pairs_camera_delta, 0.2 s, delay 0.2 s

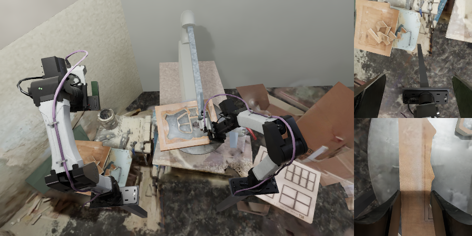R 162 103 1051, -66 45 60, -15 -86 49, 38. L -338 -37 797, -1 0 100, 100 -6 1, 87. Camera 993, -1 -48 -87

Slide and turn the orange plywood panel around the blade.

R: position x=-18 y=-3 z=-6 rotation rx=+0.5 ry=+8.3 rz=+14.0 grip=-12 | L: position x=+0 y=+0 z=+0
